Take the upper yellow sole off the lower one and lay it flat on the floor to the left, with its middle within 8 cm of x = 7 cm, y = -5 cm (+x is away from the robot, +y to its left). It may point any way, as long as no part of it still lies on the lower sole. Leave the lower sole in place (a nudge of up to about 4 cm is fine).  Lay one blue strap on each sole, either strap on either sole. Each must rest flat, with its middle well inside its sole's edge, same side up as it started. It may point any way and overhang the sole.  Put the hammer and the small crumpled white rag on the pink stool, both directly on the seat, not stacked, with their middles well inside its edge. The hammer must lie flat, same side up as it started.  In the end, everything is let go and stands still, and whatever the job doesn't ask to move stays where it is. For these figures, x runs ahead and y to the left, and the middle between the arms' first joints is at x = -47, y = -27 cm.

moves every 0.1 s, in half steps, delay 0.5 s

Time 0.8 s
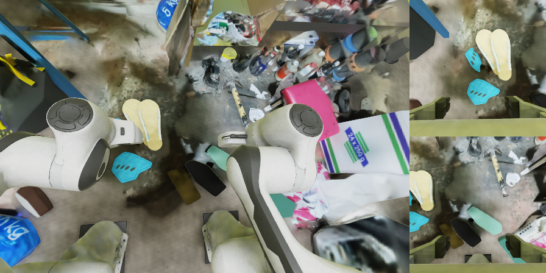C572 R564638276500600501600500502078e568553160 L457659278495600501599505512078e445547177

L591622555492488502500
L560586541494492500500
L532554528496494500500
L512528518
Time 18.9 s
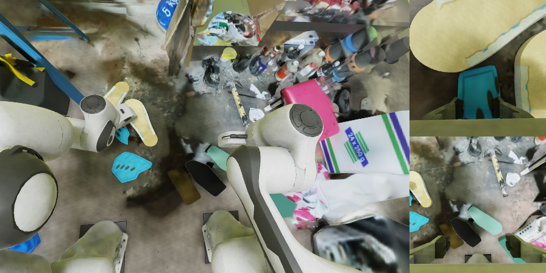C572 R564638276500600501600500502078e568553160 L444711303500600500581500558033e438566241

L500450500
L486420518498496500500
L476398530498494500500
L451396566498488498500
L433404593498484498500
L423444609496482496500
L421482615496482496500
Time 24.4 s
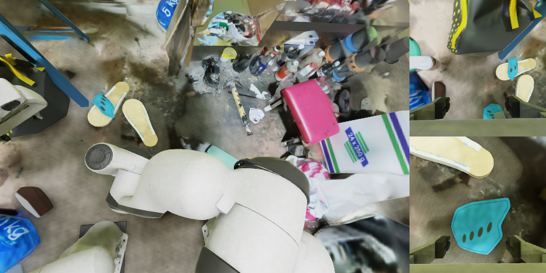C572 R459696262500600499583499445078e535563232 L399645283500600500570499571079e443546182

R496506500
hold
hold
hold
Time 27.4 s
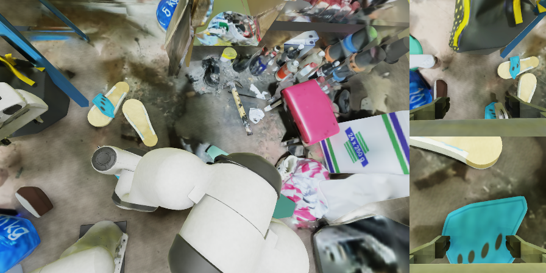C572 R459708263501600501582500443078e527569234 L400645281500600500570500572079e443546180

R496506504
R496506504
R496506502
R496506500
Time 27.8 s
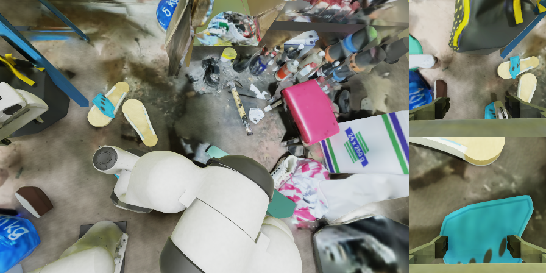C572 R458710263501600501581500442078e524570233 L400645281500600499570500572079e443546180

R496504498
hold
hold
hold
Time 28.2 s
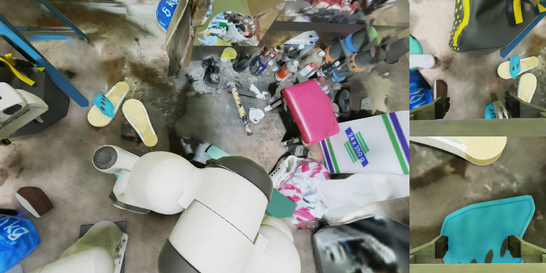C572 R458710263500600500582500443078e523571233 L400645281500600499570500572079e443546180

hold
hold
R502500500500500500495
R502500500500500500495
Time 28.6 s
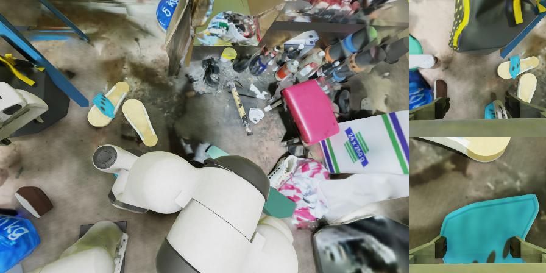C572 R457711263500600500582500443078e523571233 L400645281500600499570500572079e443546180

R502500500500500500493
R500500500500500500493
R500500500500500500495
R500500500500500500493
R500500500500500500495
R500500500500500500493
R500500500500500500493
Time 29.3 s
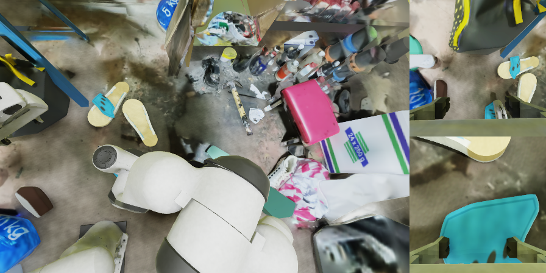C572 R457711263500600500582500443063e523571233 L400645281500600499570500572079e443546180

R500500500500500500493
R500500500500500500493
R500500500500500500493
R500500500500500500495
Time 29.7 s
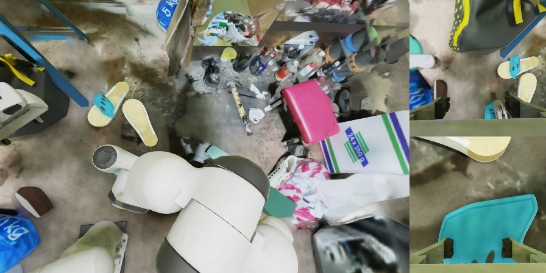C572 R457711263500600500582500443058e523571233 L400645281500600499570500572079e443546180

R500500500500500500506
R500492500
R500486500
R502470500
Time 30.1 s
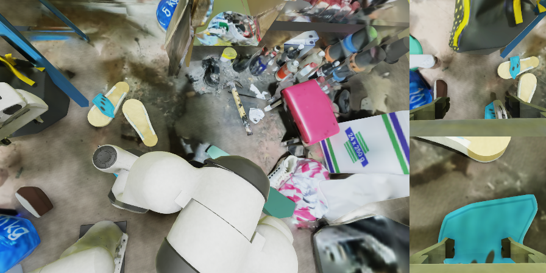C572 R457711263500600500582500443055e523571233 L400645281500600499570500572079e443546180

R502454500
R504428518e532458468
R510406534e544448466
R519398576
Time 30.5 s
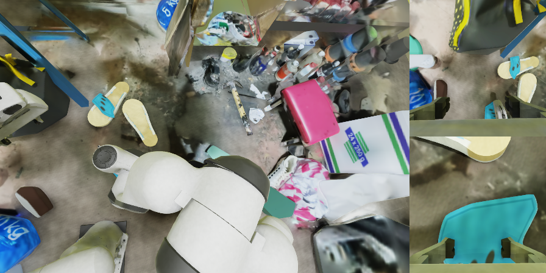C572 R457711263500600500582500443055e523571233 L400645281500600499570500572079e443546180

R525400610
R529422644
R530444660
R526472668
R520496670496500496500
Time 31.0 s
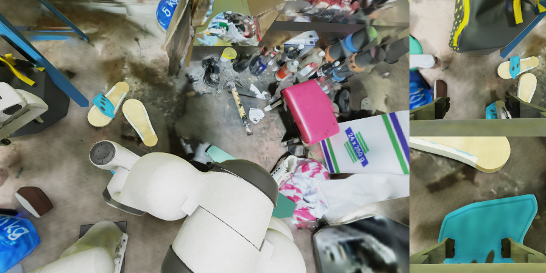C572 R456702268498600500582502443055e526568231 L400645281500600499570500572079e443546180

R511526652494500496500
R505546634494500496500
R499560600494500498500
R495564572494500498500
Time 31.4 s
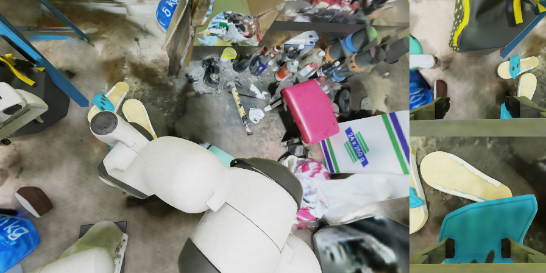C572 R460692288498600502582503443055e531566233 L400645281500600499570500572079e443546180

R492558544494498498500
R492548526
R492534516
R496522512
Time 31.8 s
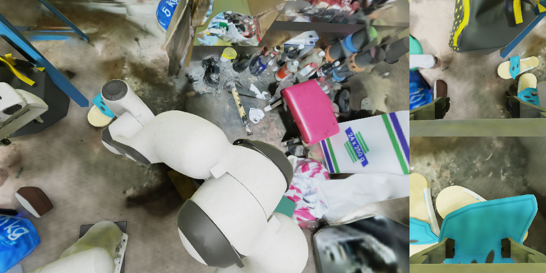C572 R464693311499600502582502443055e531573242 L400645281500600499570500572079e443546180

R498514510
R498510508
R498504508
R498500508
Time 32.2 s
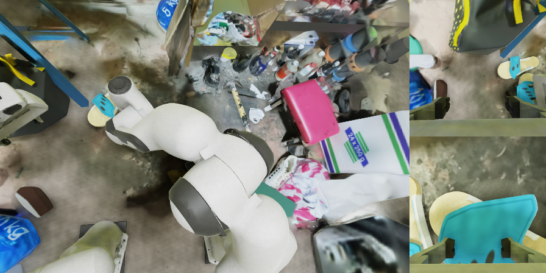C572 R463704318499600500582501443055e529582249 L400645281500600499570500572079e443546180

R498496508
R500496508
R500496508
R500496506
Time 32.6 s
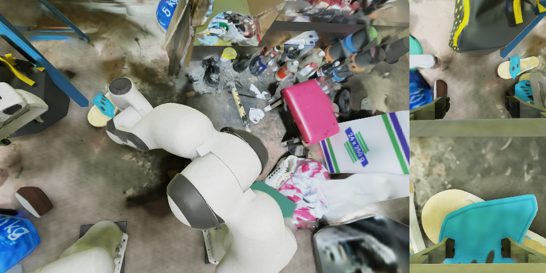C572 R463707318499600500582500443055e528584250 L400645281500600499570500572079e443546180

R502498504
hold
R504500500
R504500500
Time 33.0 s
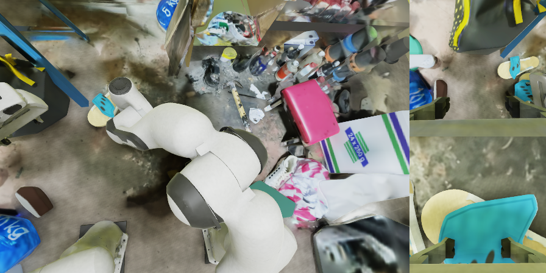C572 R463707318499600500582501443055e528584251 L400645281500600499570500572079e443546180

hold
hold
hold
hold
hold
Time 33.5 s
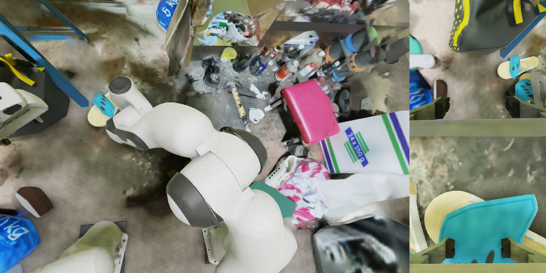C572 R463706319499600500582501443055e528584251 L400645281500600499570500572079e443546180

R498498498500502500523
R498498498500502500523
R498500498500502500514
hold
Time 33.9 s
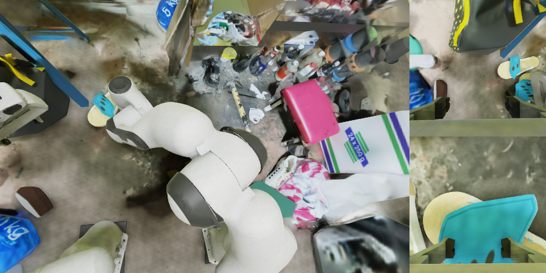C572 R463706319500600500583500444055e528585251 L400645281500600499570500572079e443546180

hold
hold
R500476498
R500452500
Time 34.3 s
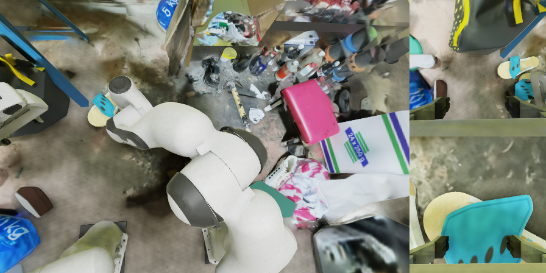C572 R463706319500600500583500444078e528584251 L400645281500600499570500572079e443546180

R520424504500498500495
R540404506500494500495
R588408515500484500493
R632420517500474500493
R668444518498468500495
R686460516498464500500
R688476514498462500496
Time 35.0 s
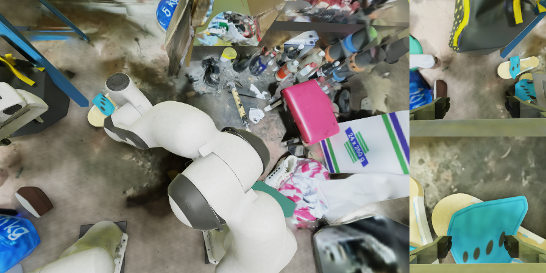C572 R463701320500600500582500443071e530582250 L400645281500600499570500571079e443546180

R684484512500460502500
R676490514502460504500
R672494516504460504507
R670500518504460504506
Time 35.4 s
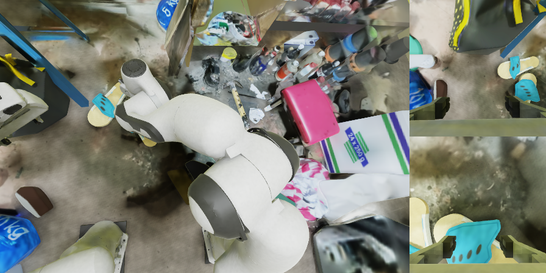C572 R480691327501600500588500452061e539574248 L400645281500600499570500571079e443546180

R668502520504460504500
R668506522504460504500
R666508524504460504500
R666510526506458504500
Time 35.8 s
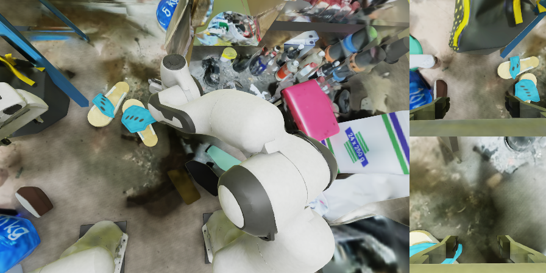C572 R508689333502600498595498469055e551570248 L400645281500600499570500571079e443546180

R664516528506458504500
R662520532506458504500
R660526536504460504500
R658526544504460504500e560534525
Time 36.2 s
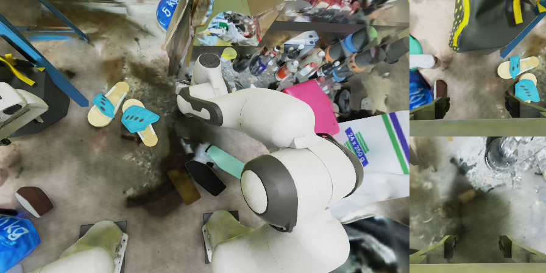C572 R536691338501600497599498486057e562568249 L400645281500600499570500571079e443546180

R656528550504460504500e560542529
R636526545504464502500
R616524541502470502500
R568518529502478502500
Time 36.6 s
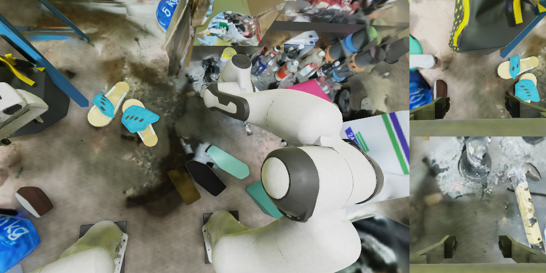C572 R563692342501600498600499505057e572569250 L400645281500600499570500572079e443546180

R530512518500486502500
R504508510500490502500
R494504506500494502500
R494502504
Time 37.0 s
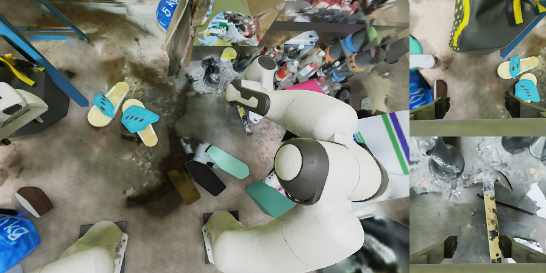C572 R590695348501600500597499524057e582574253 L400645281500600499570500572079e443546180

R498500504
R498502502
hold
hold
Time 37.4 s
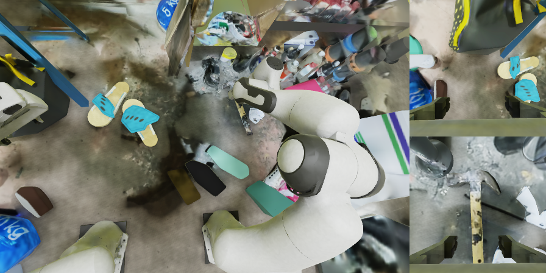C572 R594696350501600500596499528057e585577254 L400645281500600499570500572079e443546180

hold
hold
hold
hold
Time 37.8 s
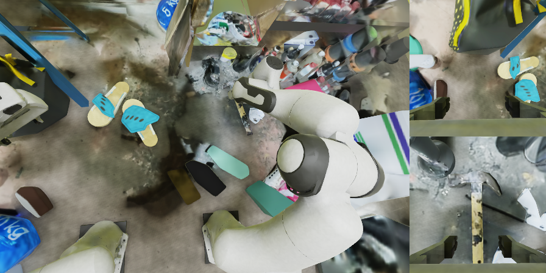C572 R594696350500600500595500530057e585577254 L400645281500600499570500572079e443546180

hold
hold
hold
R500518502500498500500
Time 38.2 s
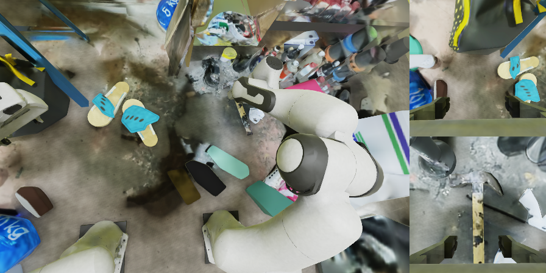C572 R593696350500600500595500530057e585577255 L400645281500600499570500572079e443546180

R498536504500496500500
R498554506
R500566508
R502564510
R502556510
R504542512506496498500
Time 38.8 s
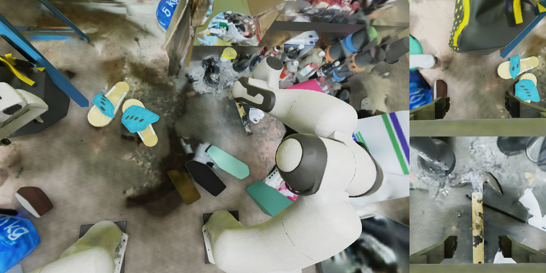C572 R594697350500600500595500530057e584578255 L400645281500600499570500572079e443546180

R504530512506496498500
R504522512506498496500
R504516510506498496500
R502512510506498496500
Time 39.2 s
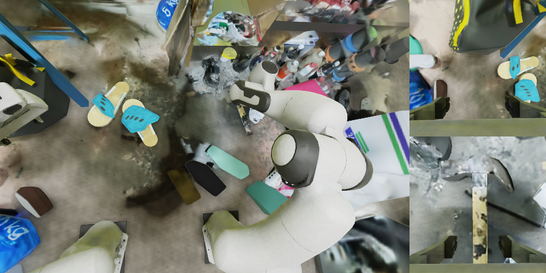C572 R593705350499600497595502531057e585582258 L400645281500600499570500572079e443546180

R502508508506498496500
R502504508506498496500
R504504508506498496500
R504504508506498498500
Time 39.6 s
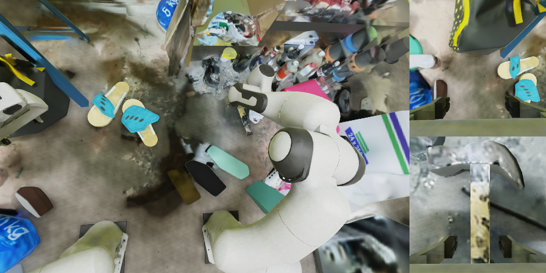C572 R593710350499600498595502531057e585585260 L400645281500600499570500572079e443546180

R504504506
R504504504
R502502502
hold
hold
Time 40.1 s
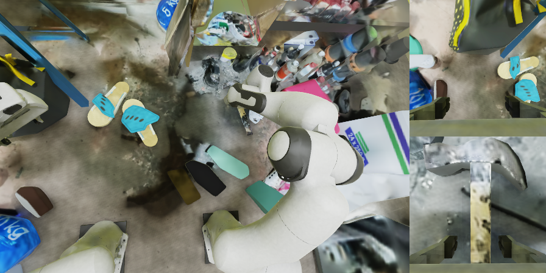C572 R593711350499600498595502532057e585586261 L400645281500600499570500572079e443546180

hold
hold
hold
R496498498
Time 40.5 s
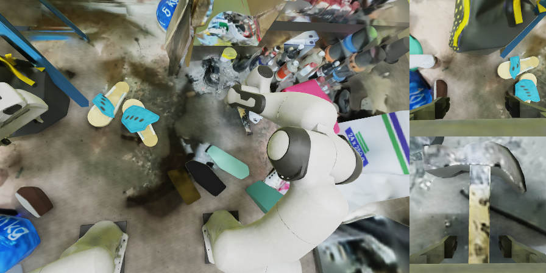C572 R593712351500600500594500533057e585586261 L400645281500600499570500572079e443546180

R496498498
hold
hold
hold
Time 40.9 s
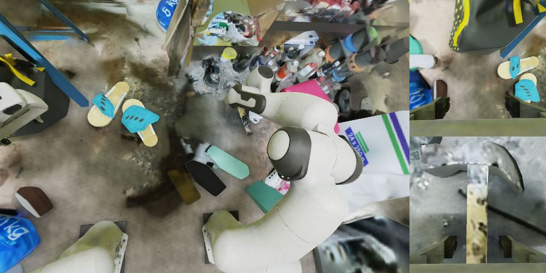C572 R594712351500600500594500533057e586586261 L400645281500600499570500571079e443546180

hold
hold
hold
R500500498498500498460
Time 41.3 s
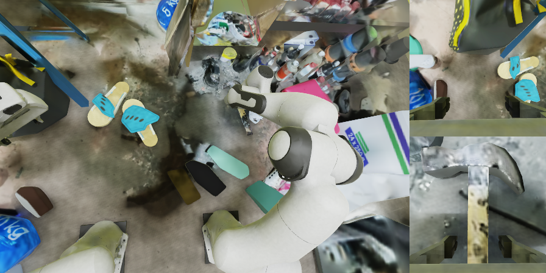C572 R593711351500600500595500532057e586586261 L400645281500600499570500571079e443546180

R500500498498500498460
R500498498498500500460
R500498498498500500477
R500498498498500500477
R500498498498500500477
R500492498
R500484498
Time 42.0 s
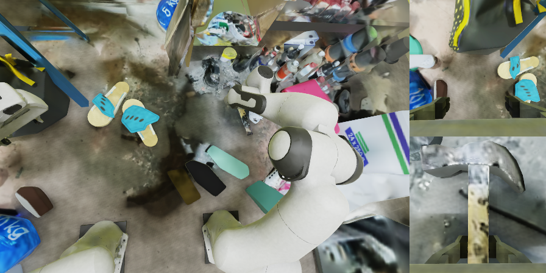C572 R593712351500600500595500532023e586586261 L400645281500600499570500571079e443546180

R500466498
R498448496
R488410480500490500490
R480376466500480500490
R477340442500468500490
R479318424500460500490
R499306412500464500490
R519302406500468500490
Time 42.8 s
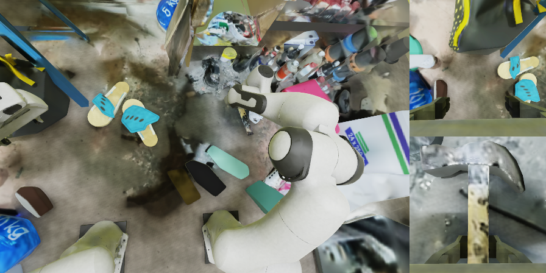C572 R593710351500600500595500532023e586585259 L400645281500600499570500571079e443546180

R555310415500482500490
R581318427500494502490
R609338445502508502490
R624356461502516504490
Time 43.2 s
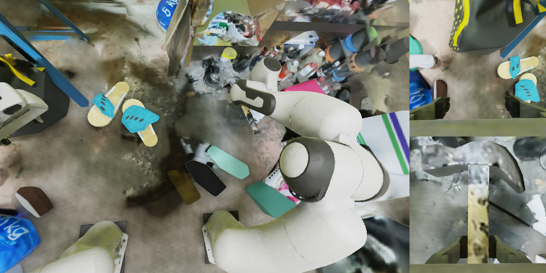C572 R590692346500600500590500544023e584573250 L400645281500600499570500571079e443546180

R640380475502520504490
R650394489502522506490
R660414504504520506490
R666426510504518506490
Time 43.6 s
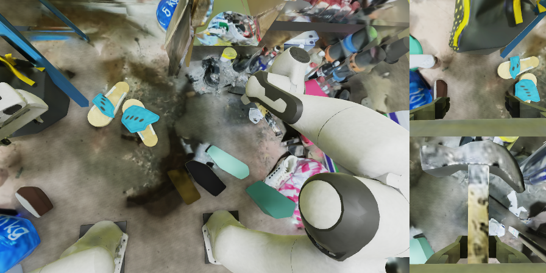C572 R599666336502600499586499550023e581558234 L400645281500600499570500571079e443546180

R672452514504512508490
R678472516504506508490
R670502518504498508490
R662522520502492508490
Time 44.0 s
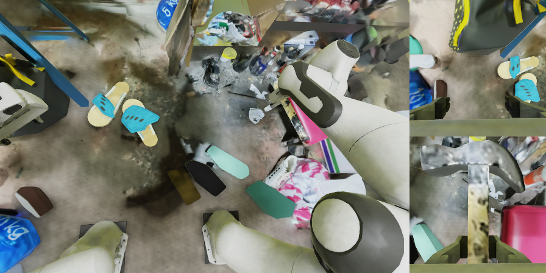C572 R621649330503600498592498539023e582555226 L400645281500600499570500571079e443546180

R626536521502488508490
R598542525504488508490
R558540527504488506490
R534534528504490506490
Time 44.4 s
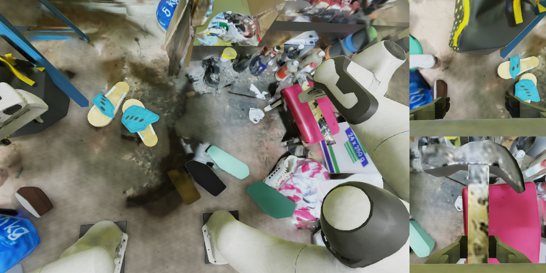C572 R648642327503600499595497530023e590557227 L400645281500600499570500571079e443546180

R518522528506492504490
R512512528508494502490
R510504526508494500490
R508502524508494500490
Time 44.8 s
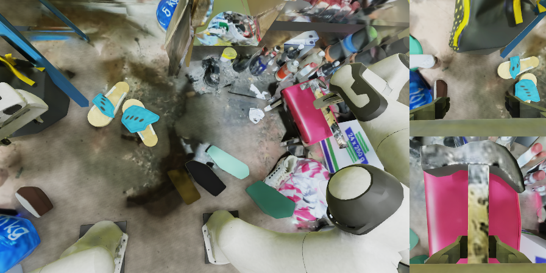C572 R667650325502600498595499532023e599564232 L400645281500600499570500571079e443546180

R508502522508494500490
R508502522508494500490
R506502520506494502490
R506500520506494502490
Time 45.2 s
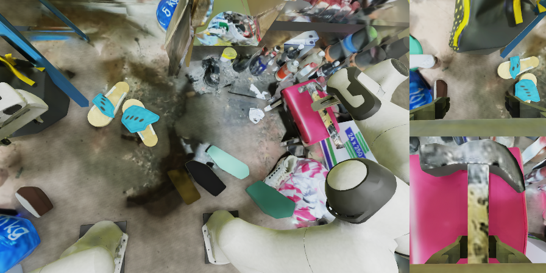C572 R669656326500600497594501534023e602568235 L400645281500600499570500571079e443546180

R506500520506494502490
R506500520506494502490
R506500518506496502490
R504498514
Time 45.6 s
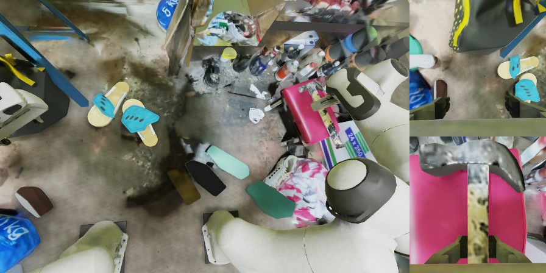C572 R669656327501600497594500534023e602568235 L400645281500600499570500571079e443546180

R504496510
R502496504
R500496502
R500496500
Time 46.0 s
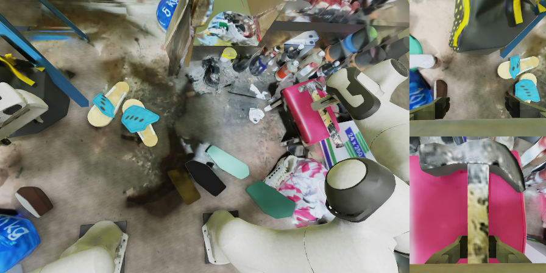C572 R670656328500600498594501535023e603568235 L400645281500600499570500571079e443546180

R500496500
R500496500
R500496498500500500527
R500496498500500500527
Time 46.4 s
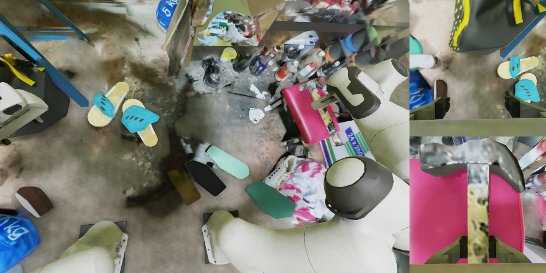C572 R670657329499600500593501536023e603569236 L400645281500600499570500571079e443546180

R500496498500500500526
R496502494498500500505
R494508492
R494508492
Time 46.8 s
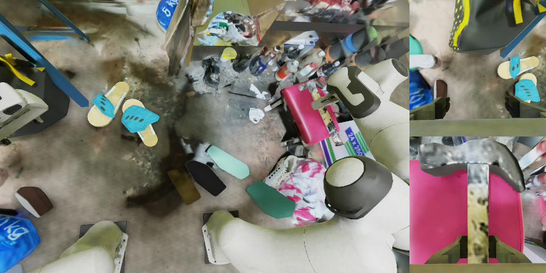C572 R670657329499600500593500536024e603569236 L400645281500600499570500571079e443546180

R494508492
R494484492
R496458492
R480428492506510502527
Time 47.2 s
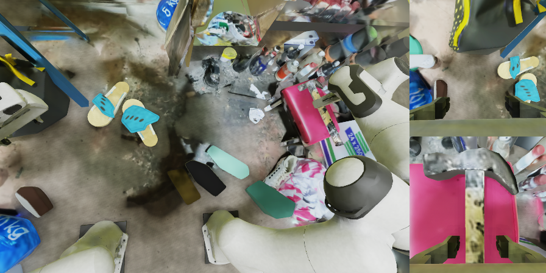C572 R671655330500600501593499536050e603569236 L400645281500600499570500571078e443546180

R464404492512518504527
R430406485520536506516
R398420475522552508500
R372450467522564506500
R358472463522570502500
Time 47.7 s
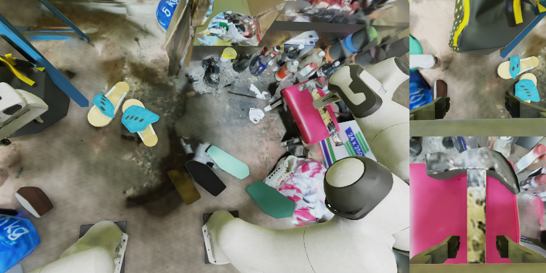C572 R670653330500600501593500536062e602567235 L400645281500600499570500571078e443546180

R352496459520574498500
R350510457518576496500
R354524457518576496500
R358534459516576494500
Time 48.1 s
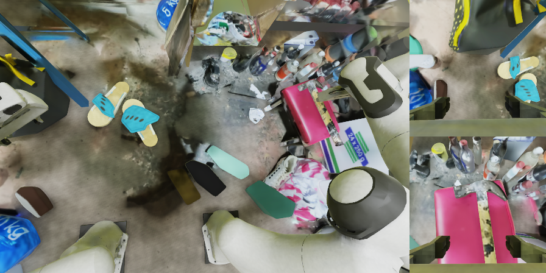C572 R663641330497599511598501520078e596561230 L400645281500600499570500571078e443546180

R370552463514576490500
R378568469514574490500
R392592481512570490500
R408608491512564490500
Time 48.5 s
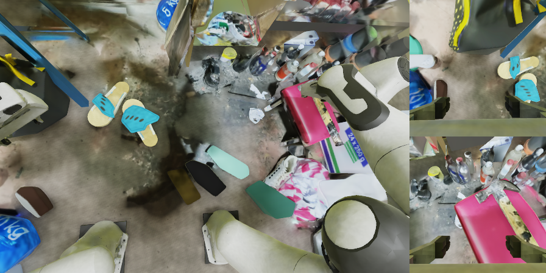C572 R640640327503598522598501480078e583552219 L400645281500600499570500571078e443546180

R440584497510546494500
R462606516510538496500
R476630530510536496500
R494660544508530498500
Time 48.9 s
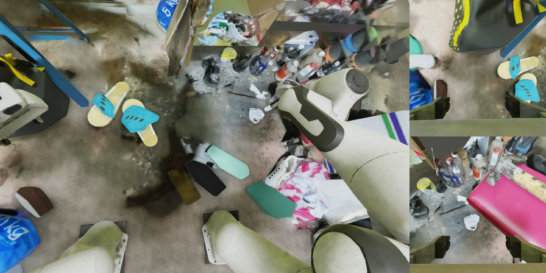C572 R621650324516596523584499446078e576550215 L400645281500600499570500571078e443546180

R505680554508522500500
R521666562506514502500
R529648564506508500500
R523596556506504500500
